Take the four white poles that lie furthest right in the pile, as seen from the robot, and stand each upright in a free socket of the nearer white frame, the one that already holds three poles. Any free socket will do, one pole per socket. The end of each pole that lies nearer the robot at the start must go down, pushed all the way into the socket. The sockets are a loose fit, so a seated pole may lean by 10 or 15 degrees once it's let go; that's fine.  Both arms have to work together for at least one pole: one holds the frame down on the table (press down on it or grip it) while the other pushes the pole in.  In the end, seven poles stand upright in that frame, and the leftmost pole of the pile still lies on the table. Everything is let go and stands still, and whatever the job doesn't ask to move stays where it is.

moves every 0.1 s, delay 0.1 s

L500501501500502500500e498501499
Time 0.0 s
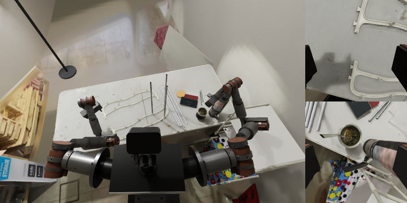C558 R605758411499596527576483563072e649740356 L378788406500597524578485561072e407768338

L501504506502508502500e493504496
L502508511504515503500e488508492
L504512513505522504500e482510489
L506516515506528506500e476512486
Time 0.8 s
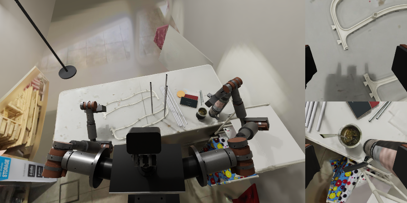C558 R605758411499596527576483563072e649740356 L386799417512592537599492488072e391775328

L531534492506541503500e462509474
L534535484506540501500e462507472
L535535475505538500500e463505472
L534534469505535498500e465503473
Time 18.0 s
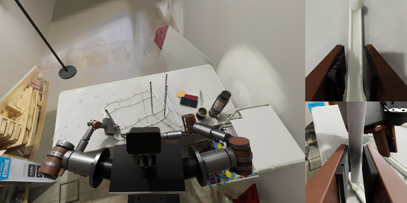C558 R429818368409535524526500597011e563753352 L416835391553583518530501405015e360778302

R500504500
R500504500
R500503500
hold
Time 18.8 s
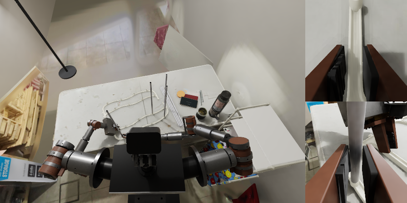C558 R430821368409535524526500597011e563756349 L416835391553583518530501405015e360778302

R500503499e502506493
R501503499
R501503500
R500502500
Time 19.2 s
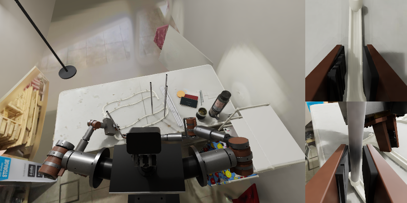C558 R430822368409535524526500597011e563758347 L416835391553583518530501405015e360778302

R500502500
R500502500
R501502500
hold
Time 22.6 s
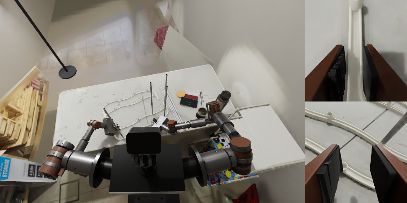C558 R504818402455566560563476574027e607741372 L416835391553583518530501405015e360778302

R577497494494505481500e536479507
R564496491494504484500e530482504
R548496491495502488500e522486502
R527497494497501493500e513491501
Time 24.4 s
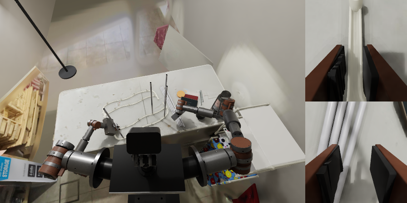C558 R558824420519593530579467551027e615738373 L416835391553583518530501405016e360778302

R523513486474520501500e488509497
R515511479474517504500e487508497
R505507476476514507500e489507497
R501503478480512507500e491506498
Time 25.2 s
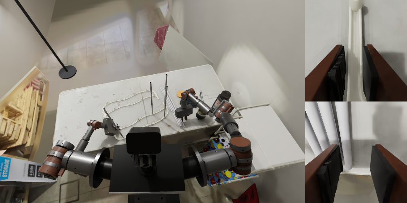C558 R564829407510596472595500532027e608743371 L416835391553583518530501405016e360778302

hold
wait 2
R500506501
R501512501
R501511501
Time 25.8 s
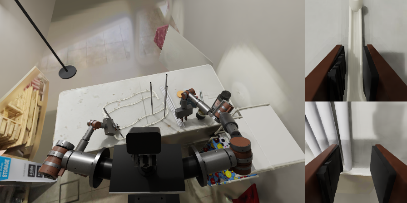C558 R564831407510595472595500532027e607743371 L416835391553583518530501405016e360778302

R500508500
R499507500
R504504501
R508500503
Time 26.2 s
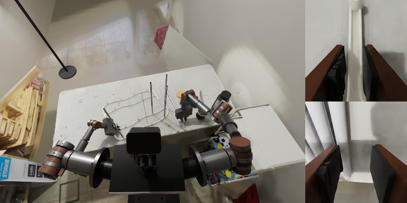C558 R564834407509595471595501532027e606744371 L416835391553583518530501405016e360778302

R508500503
R507501502
R507500502
R508500503
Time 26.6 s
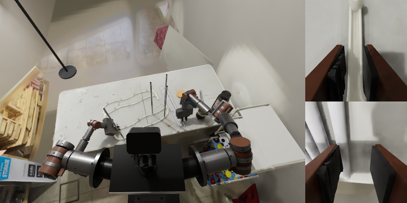C558 R566834408509595472594501533027e607743371 L416835391553583518530501405016e360778302

R506501502
R503497501
R501494500
R499496499
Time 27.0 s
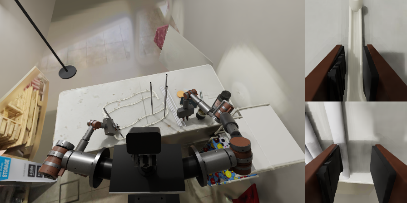C558 R569833409509595472595501532027e608743371 L416835391553583518530501405016e360778302

R497498499
R497499499
R497500499
R497500499
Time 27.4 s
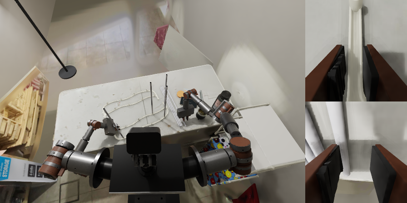C558 R568832409509595472595500532027e608743371 L416835391553583518530501405016e360778302

R497500499
R498500500
R498499500
R498499499
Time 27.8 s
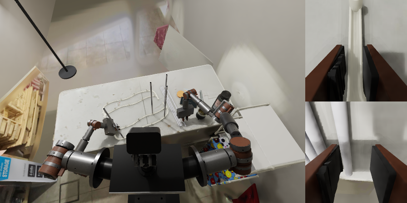C558 R567832408509595472595500532027e608743371 L416835391553583518530501405016e360778302

R498500499
R498500499
R497500499
R497500499
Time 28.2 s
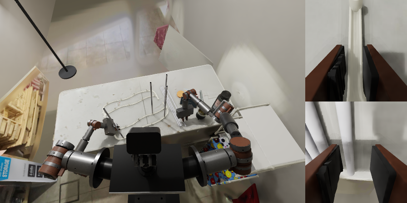C558 R566832408509595472595500532027e607743371 L416835391553583518530501405016e360778302

R498499499
R498499500
hold
hold
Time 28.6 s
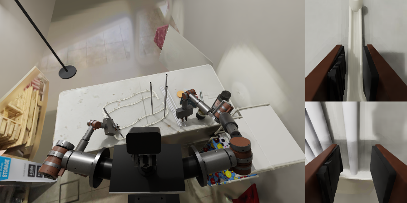C558 R565832407509595472595501532027e607743371 L416835391553583518530501405016e360778302

hold
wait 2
R500502500
R500503499
R500503499500499500500
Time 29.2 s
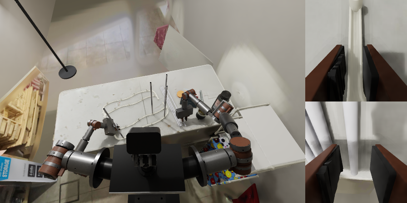C558 R565832407509595471595500532027e607743371 L416835391553583518530501405016e360778302

R500503500
R500503500
R500503500
R500503500
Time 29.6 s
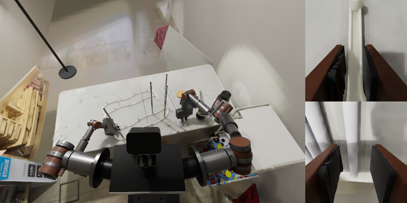C558 R565834408510595472595500533027e606743371 L416835391553583518530501405016e360778302

R499502500
R500502500
R500502500
R500502500
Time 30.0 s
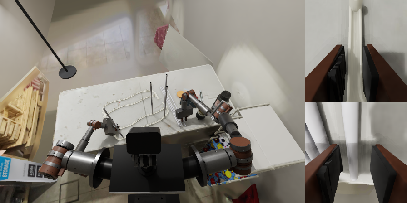C558 R565835408510595472595500533027e606744371 L416835391553583518530501405016e360778302

R500503499
R500503499
R500502500
R500502500
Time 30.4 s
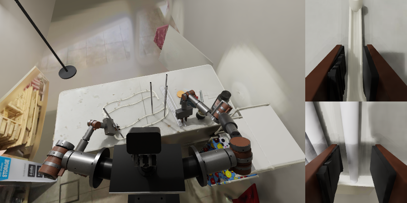C558 R565836407510595472595500533027e605744371 L416835391553583518530501405016e360778302

hold
hold
hold
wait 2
R500501500500500500481
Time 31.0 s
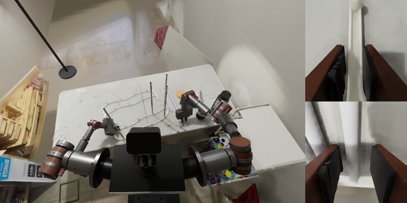C558 R565836407510595472595500533020e605744371 L416835391553583518530501405016e360778302

R500501500500500500481
hold
hold
hold
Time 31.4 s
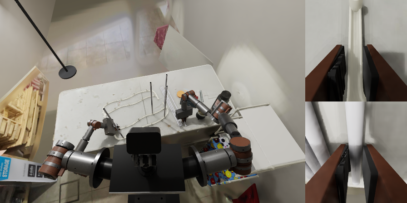C558 R565836407510595472594500533012e606744371 L416835391553583518530501405016e360778302

hold
R499494500502500501500
R498488499503500501500
R499486498503500501500
R500489498503500501500
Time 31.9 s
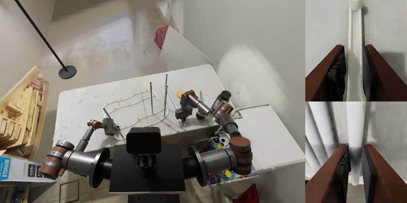C558 R564832407508597475595501533011e610745369 L416835391553583518530501405016e360778302

R497492496508499503500
R494492494514500505500
R498495494510500503500
R498495493509499503500
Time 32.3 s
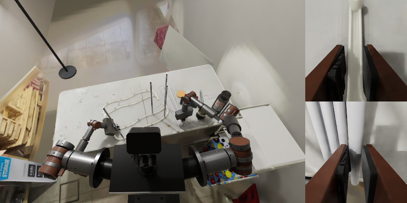C558 R562829405503599488595501532011e620746366 L416835391553583518530501405016e360778302

R495493493513500504500
R497495493510500503500
R497495493511499504500
R494493493514499505500
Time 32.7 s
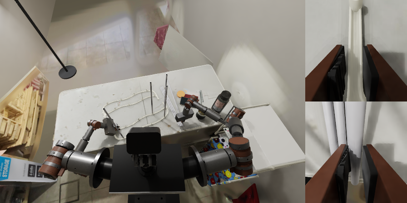C558 R559826403497600507595501532011e629748361 L416835391553583518530501405016e360778302

R497495493510499503500
R496495493510500503500
R494492493514500505500
R496495493510499503500
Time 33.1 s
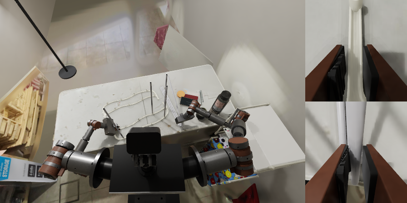C558 R557823401490596525595501532011e636749356 L416835391553583518530501405016e360778302

R497495493510499503500
R494492493514500505500
R496494493510500503500
R495495492510499503500
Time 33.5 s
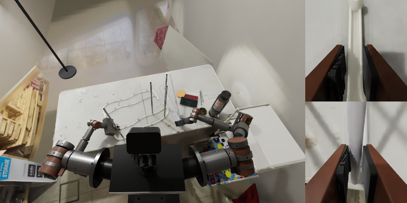C558 R555821397486591540594500533011e641751349 L416835391553583518530501405016e360778302

R493492493514500505500
R496495492509500503500
R496495492509499503500
R493492492514499505500
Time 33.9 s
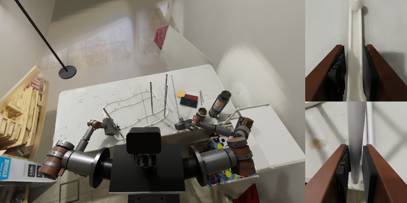C558 R552816396480579558595500533011e644754342 L416835391553583518530501405016e360778302

R495495491510500504500
R496496491510500503500e503504490
R494492493514500504500e502506486
R494495492510499503500
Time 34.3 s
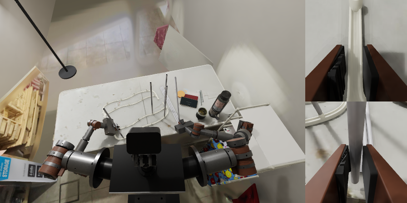C558 R551814394476567570595499532011e645757336 L416835391553583518530501405016e360778302

R494495491509499503500
R494492492513500505500
R495496492510500504500
R495496491510500503500
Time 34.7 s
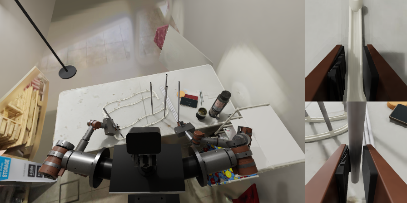C558 R549812390472555579594500533011e645761328 L416835391553583518530501405016e360778302

R494492492514500504500e497509481
R496496492509500503500e498504491
R496497494506499502500
R496495496508500503500
